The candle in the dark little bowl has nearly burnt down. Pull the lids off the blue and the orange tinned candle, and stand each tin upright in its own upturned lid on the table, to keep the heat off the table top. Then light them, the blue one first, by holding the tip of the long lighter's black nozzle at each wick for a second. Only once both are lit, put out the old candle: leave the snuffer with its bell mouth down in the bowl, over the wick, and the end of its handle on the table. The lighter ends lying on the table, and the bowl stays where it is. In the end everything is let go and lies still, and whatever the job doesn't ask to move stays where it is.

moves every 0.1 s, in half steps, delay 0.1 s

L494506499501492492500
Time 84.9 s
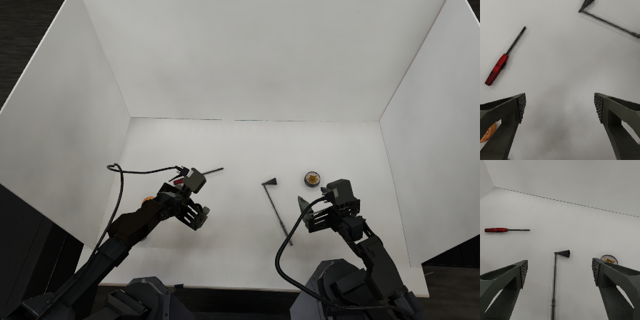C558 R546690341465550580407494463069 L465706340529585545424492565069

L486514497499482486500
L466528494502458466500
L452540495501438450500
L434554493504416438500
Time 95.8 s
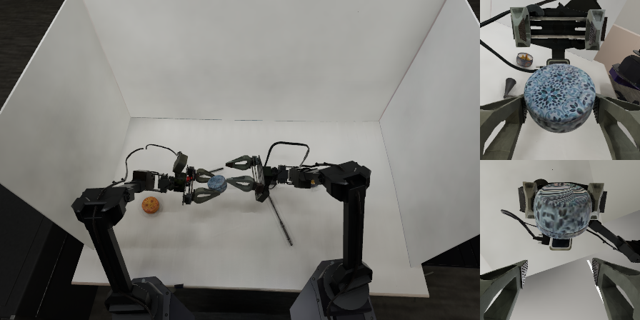C558 R484708367401484497492533594069 L479720361598520501493534594063

R457538491
R459536492
R470530497
R480524498
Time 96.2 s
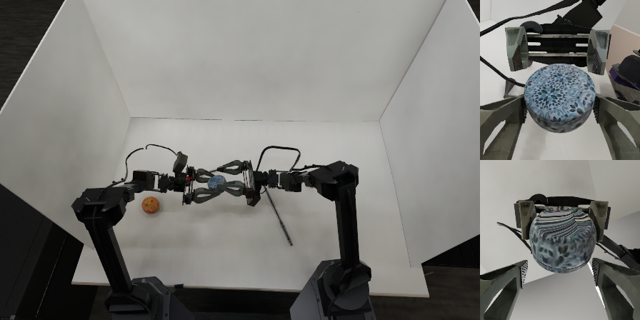C558 R476712365401484497492533594069 L479720361598520501493534594063

R492518501
R496516504
R500514504
R500514502
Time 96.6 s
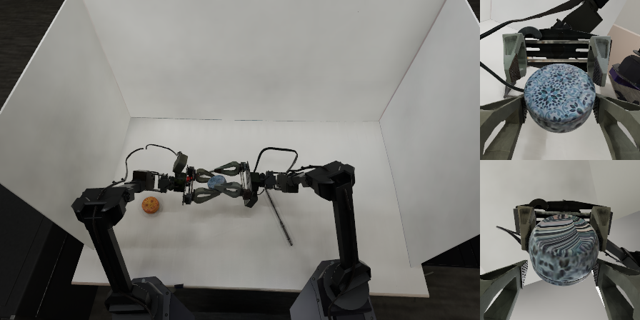C558 R475713365401484497492533594069 L479720361598520501493534594063

R500514502
R498514500
R500510502
R500506502
R500504502
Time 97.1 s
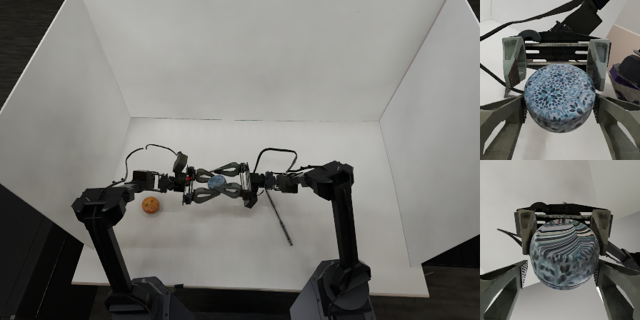C558 R475714365401484497492534594069 L479720361598520501492534594063

R502504500
R502504502
R502504502
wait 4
R500500500500500502473
R500500500500500502473
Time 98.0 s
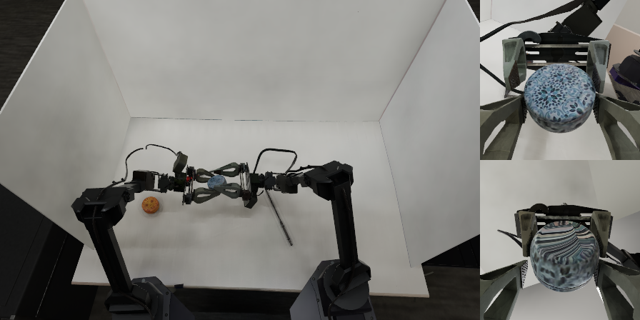C558 R474714364401484496491534594061 L479720361598520501492534594063

R504502504500502500482
R501502506500502500482
R502502504500502500482
R502500504
R502500504
R502500504 L502500496
R501498506 L502502496
R499492508 L505510494
R499484510 L507516493
R495476514 L509526489
R492466515 L512534485
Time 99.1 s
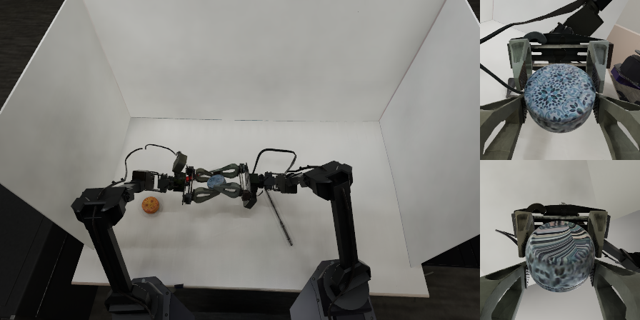C558 R474714365401485497492534594061 L479721362598519502491534594063

R493460513 L512538479
R491454511 L515542475496504502490
R491450511503500506490 L517542472494506503490
R493450509505500507490 L515540471494506503490
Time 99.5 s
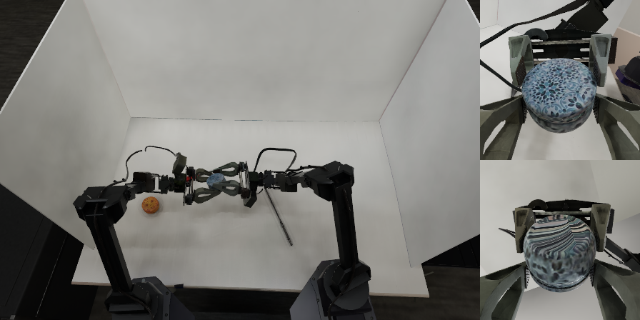C558 R473713366401487498493536593061 L480723362598518503492532594063

R494464499504498504490 L501530486496500504490
R496470496504496504490 L490526495496496504490
R496472496502496504490 L490524497496496504490
R496472496 L490522499496496504490
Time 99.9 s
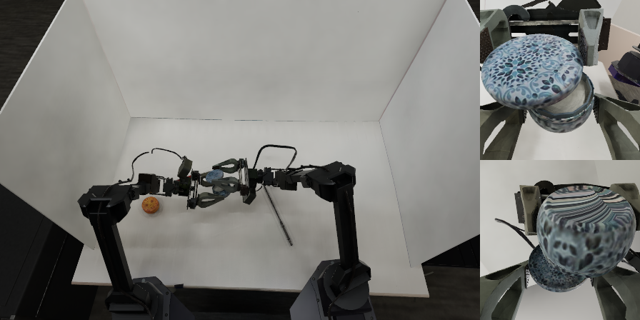C558 R473711368401486499494535594061 L483724359598518499495533594063

R497472494502496504490 L490522499496496504490
R497480494 L488522499496496504490
R498488496 L490518499
R498494498 L492510501
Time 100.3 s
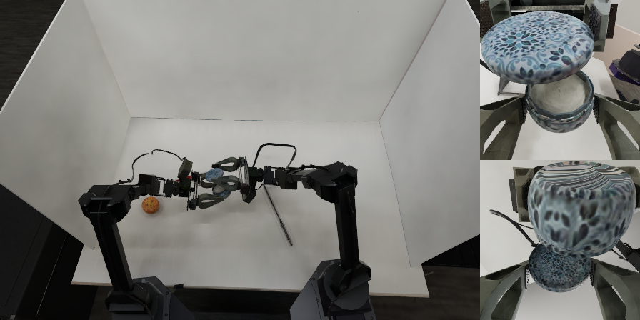C558 R473708368401485498493534594061 L482726358598519500494534594063

R498496498 L496506502
L498504500
hold
hold
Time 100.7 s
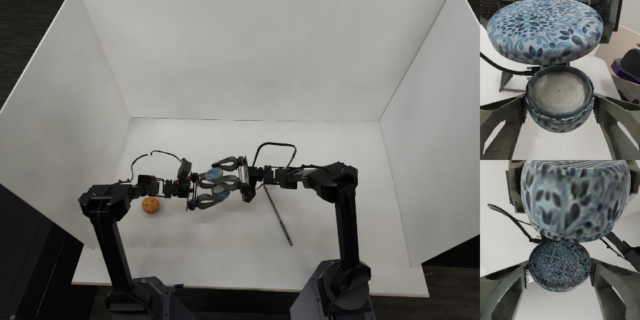C558 R473708368401484498492534594061 L481727359598520500493535593063

hold
R504500498 L492498499
R508498499 L486496501
R528508501494502499490 L466492500
R548518501488504497490 L452486499
R568538503465508490490 L448486501
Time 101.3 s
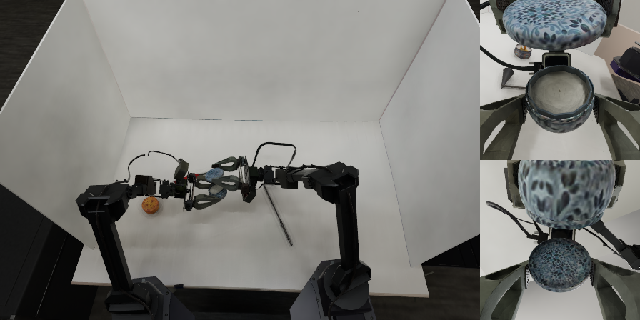C558 R474707367401484497491535593061 L478727358598520500493535593063

R578552504445512486490 L452486501504500502490
R576566502415514485490 L474492503508500503490
R572574500395516483490 L490496503510500505490
R561580496383518486490 L506500505512500505490
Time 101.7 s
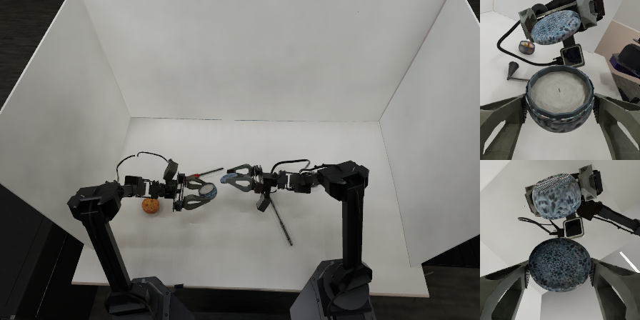C558 R488716368401493509501574567061 L470728358598521501492534594063

R553582495379522487490 L510504503511500507490
R541584492378522491490 L514504503513500507490
R535584490380524494490 L518504502513502507490
R525586489380524496490 L520502502513502507490
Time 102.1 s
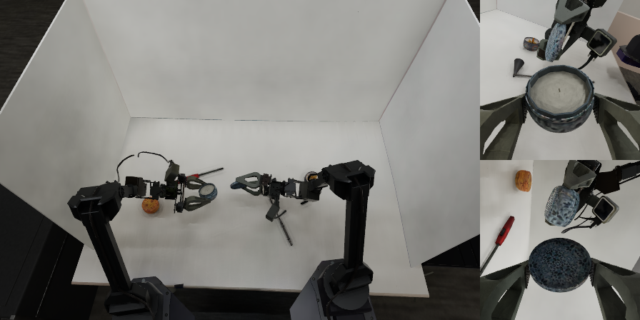C558 R494726368402506519508599507061 L471730359597525503490528595063

R518592486380524496490 L518504504511502507490
R508598483384524496490 L518504504511502507490
R498598478386524496490 L518504504511502507490
R485596472390524497490 L518506502511502507490
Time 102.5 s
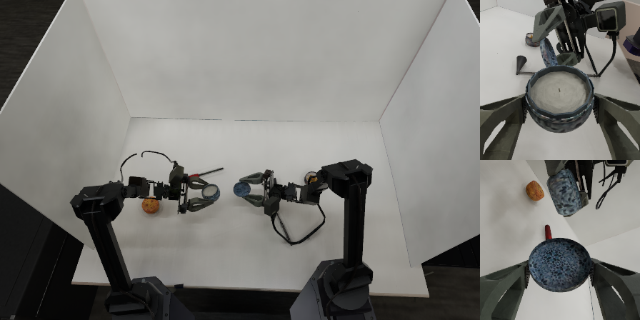C558 R496739368405521523503579439061 L473733359596529504489522597063

R475594471392524497490 L520506502513502507490
R474588477404524496490 L520506502513502507490
R478586480412524495490 L520506502511502507490
R484578482434518495490 L518506502511504507490
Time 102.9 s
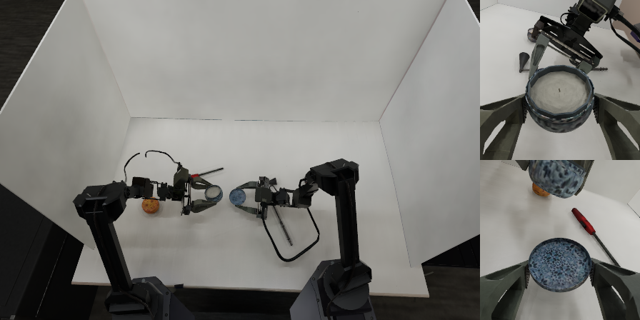C558 R491752365408534520489526404061 L475735360594533506489515598063

R486572484454512495490 L518508502511504507490
R491562489474506495490 L518508502511504507490
R493556489486502497490 L518510502509502507490
R497544490494502497490 L520512502509504507490
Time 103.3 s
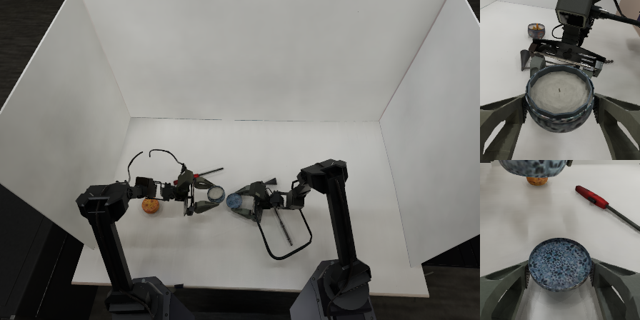C558 R488761365410539517482502402061 L477738360592538507490508599063

R499536488 L520512500509504509490
R499526486 L522512500509504507490
R501520486 L524514500507502507490
R501518486496498498514 L530512501506502505490
